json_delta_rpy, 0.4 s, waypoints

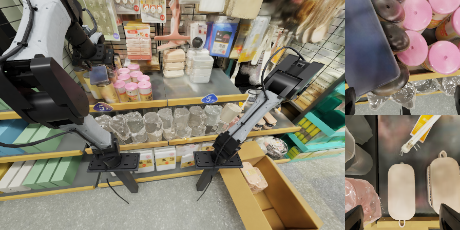R 310 -569 -41, 50 11 -86, 7 -99 -8, 73. L 271 267 220, 47 -2 -88, -1 -100 2, 96. Camera -246 -2 469, 69 -4 -72, -4 -100 2

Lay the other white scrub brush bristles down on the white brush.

{"right": {"position": {"x": -7.5, "y": -17.4, "z": 32.8}, "rotation": {"roll": -1.1, "pitch": -1.8, "yaw": 1.1}, "grip": 0.76}, "left": {"position": {"x": 0.1, "y": 0.0, "z": -0.1}}}
